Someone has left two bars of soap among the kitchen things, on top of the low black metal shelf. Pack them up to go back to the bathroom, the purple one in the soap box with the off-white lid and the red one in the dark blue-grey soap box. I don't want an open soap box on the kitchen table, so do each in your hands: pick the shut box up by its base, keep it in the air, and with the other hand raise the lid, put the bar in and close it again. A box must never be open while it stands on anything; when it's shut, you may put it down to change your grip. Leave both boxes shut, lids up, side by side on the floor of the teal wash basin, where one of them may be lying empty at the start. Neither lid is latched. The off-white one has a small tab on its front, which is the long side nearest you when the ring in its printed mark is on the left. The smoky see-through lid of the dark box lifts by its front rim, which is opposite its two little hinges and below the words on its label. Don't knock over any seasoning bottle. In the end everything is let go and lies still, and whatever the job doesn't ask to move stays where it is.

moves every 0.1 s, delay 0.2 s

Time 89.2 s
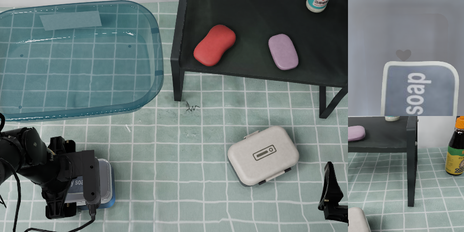C567 R577681302503526597600502496100 L453719304521598499508497400088

L498508503
L498505503
L498502503
L497502501
L497501501
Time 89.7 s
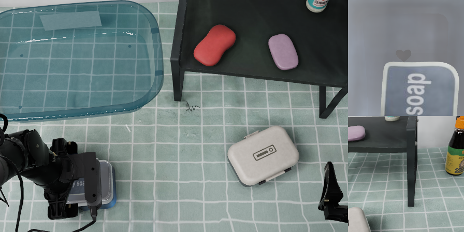C567 R577681302503526597600502496100 L453721304521598500508498400088

L497501500
L498501499
L498501499
hold
hold
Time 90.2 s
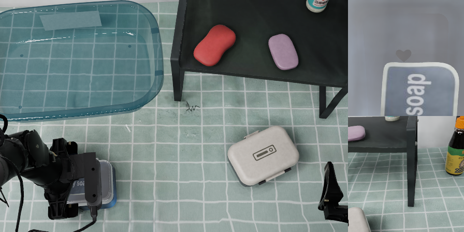C567 R577681302503526597600502496100 L453721304521598500508499400088

hold
R489497506497493498500 L499500499500499501514
R477493511494486497500 L499500499500499501513
R469491515495482495500 L499485499500499501510
R466488517498481495500 L500470501
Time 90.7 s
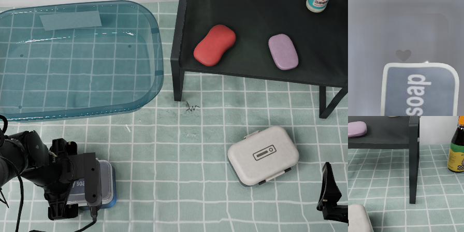C567 R576682303500530595600502500100 L453721304521598501509499400094

R474490513500485496500 L501467502
R470493513500484496500 L503460503
R465495513499482495500 L504455504
R472494511500486496500 L504464504
R470495510501486497500 L510469496503496497500
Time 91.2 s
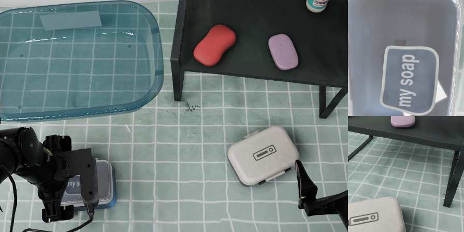C567 R563682307479538590597498524100 L452713303519598500510498401099

R465498510501483496500 L516471489506491495500
R470497509501486497500 L516476490505492496500
R467497508502485497500 L517478486505491495500
R462499508501482497500 L518477484506489493500
R468499506501485498500 L515480487505491494500
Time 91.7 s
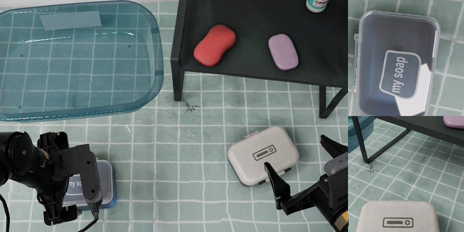C567 R550684310461543582589495545100 L456702300522597507521503402099

R465499506501484499500 L514479489506491493500
R460501505500481499500 L515477487506490492500
R466500504500484499500 L513479490506492493500
R462501502500483500500 L513479490506491492500
R459504502500481500500 L513477489507491490500
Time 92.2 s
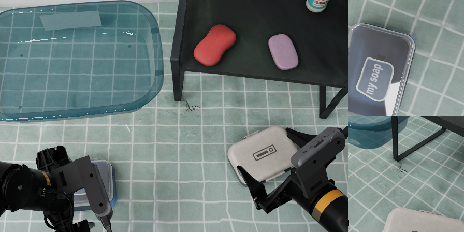C567 R536686312446547570577493564100 L460696293528595516536505407099

R465502502500484500500 L511479492507493491500
R463502501500483501500 L511478491507492490500
R460505500500481501500 L511477490507491489500
R466503500500484502500 L510479493506493490500
R464504499500483502500 L509478492505493488500
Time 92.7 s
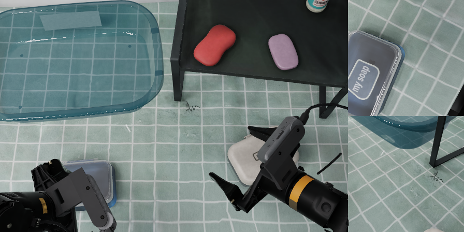C567 R524690312435550557563494577100 L463690288534591525548506412099

R460507499499481502500 L509476490506492486500
R467505499500484502500 L508479492505494488500
R465506497500483503500 L507478493505493487500
R462508496499481503500 L508475492506493485500
R469506497500484503500 L507478493505495487500
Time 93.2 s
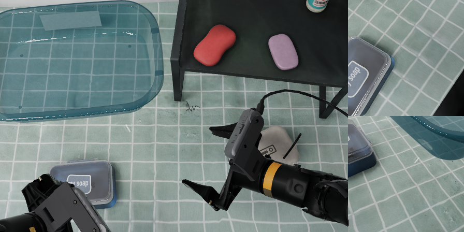C567 R509695312423551538543498590100 L466684284543584534559503419099

R467507496500483504500 L505483498504497491500
R464510495499481504500 L504487501503500495500
R471507496499485504500 L504489501503501497500
R472507494500484504500 L504490501503501497500
R474508494499484504500 L504490501503501497500
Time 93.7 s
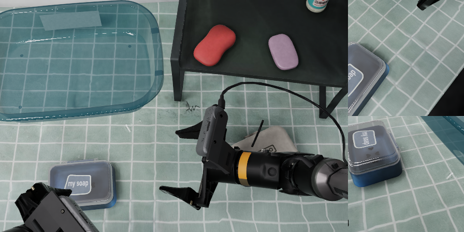C567 R496700311415549518521501598100 L466681282548579539564500423099

R473508495499485504500 L504491501503501497500
R481504494500489504500 L504492502502501498500
R484503494500490504500 L503493502
R485503495500491503500 L501496501
R485503495501491503500
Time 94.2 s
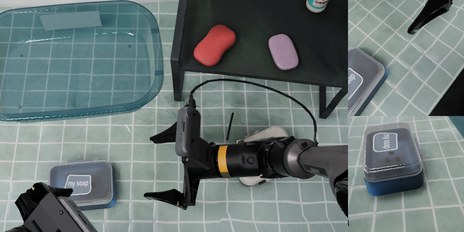C567 R488704310411546504507504600100 L467679282550577541563500423099

R487502495500492503500
R489502496500492503500
R489502496500493503500
R490502496500493503500
R490501495500493502500
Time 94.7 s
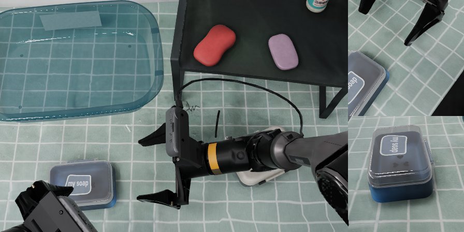C567 R484706309410544497498504600100 L467679282550576541563501422099

R492499496501495502500
R495498496501496502500
R497498497500497502500
R497498498
R497498499
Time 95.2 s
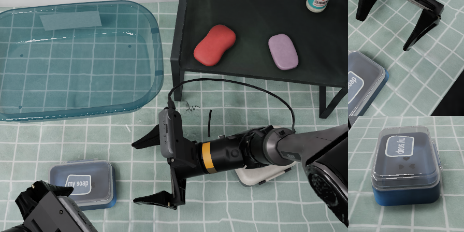C567 R482707308410543492494505600100 L467679282550576541563500422099

R498498498
R499498499
hold
hold
hold
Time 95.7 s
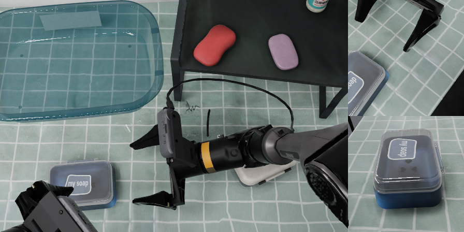C567 R481706307409541491492504600100 L467679282550576541563500422099

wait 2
R487508499502501500500
R476515498503501501500
R470519498503501501500
R478515501502502500500
R484514503502503500500
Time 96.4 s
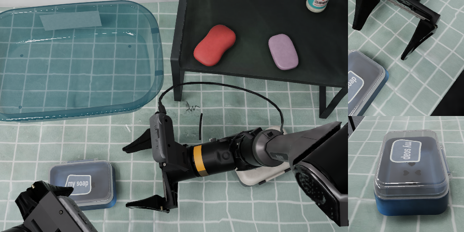C567 R475710306409540490490503599100 L467679282550577540563500422099

R487515504501503499500
R489516504
R490514503
R492512503
R494509504
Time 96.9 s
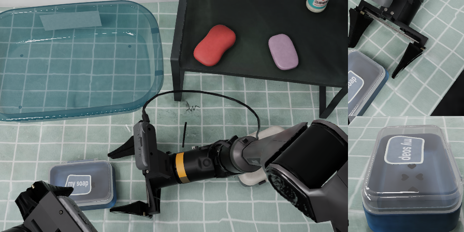C567 R469716305409540491491502600100 L467679282550577540563500422099

R495508503
R495507503
R494508503
R494508503
R496507503
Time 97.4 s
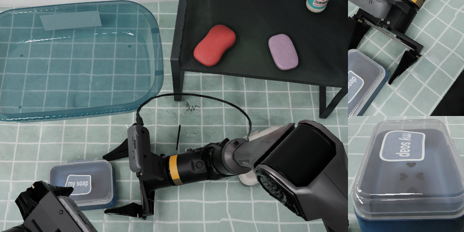C567 R467718305409539491491502600100 L467679282550577540563500422099

R499505503
R500504503
R501503504
R501503504
R501503503
R500503503
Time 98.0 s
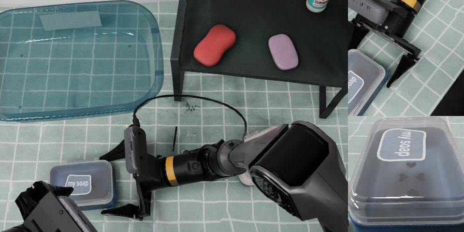C567 R466719305409540491491502600100 L467679282550577540563500422099

R500501502
hold
hold
hold
hold
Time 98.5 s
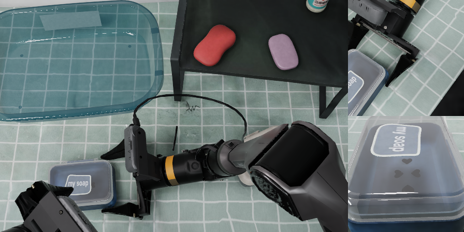C567 R466720306409541493493502600100 L467679282550577540563500422099

R500500499500500500460 L505497502501499499500
R500500500500500500460 L509493504502498498500
R502485499500500500460 L512492505503498498500
R503470499500500500460 L513492507504498498500
R505460498500500501460 L512493507504498498500
R516461496499500501490 L512493507503498498500
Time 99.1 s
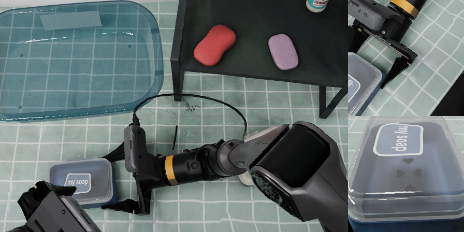C567 R466717307409542494494501600088 L470677282551575542564500423099

R528468494498501499490 L513494506503498498500
R537474495497503498490 L514494505503498498500
R541478496497504498490 L515494505504499497500
R542480495497505498490 L515494505504499497500
R541481493497505498490 L515493504504499497500
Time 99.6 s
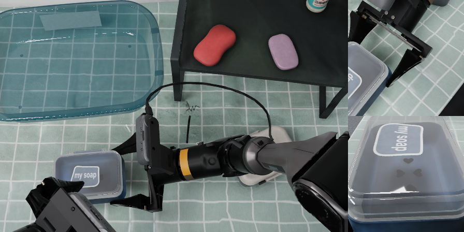C567 R475703305409542496496502600088 L473675284551573546567501426099

R541481491497505499490 L515494503504499497500
R541482490498505500490 L516494503504499497500
R541483489498505500490 L516495503504499497500
R540482486498506501490 L516496503504499497500
R539481483498506502490 L517496502504499497500
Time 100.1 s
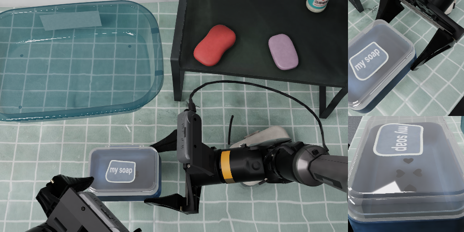C567 R490696304410544502504503600088 L478673285552569550569502427099

R537481482499506502490 L517496501503499497500
R536482480500507503490 L518497500503499497500
R534483479500508503490 L517498500504499497500
R529487480500507504490 L515500500504500497500
R524490481500506504490 L514501500503500498500
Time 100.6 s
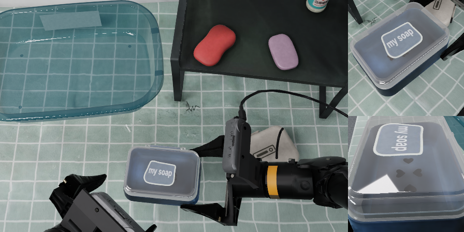C567 R507689300411544513515502599088 L483671286553565554571502429099

R520492482500506504490 L512504500503500499500
R516493484500505503490 L512505499
R513494486500504503490 L511505498502500499500
R509495488499503503490 L509505498
R504497490498501503490 L508507498
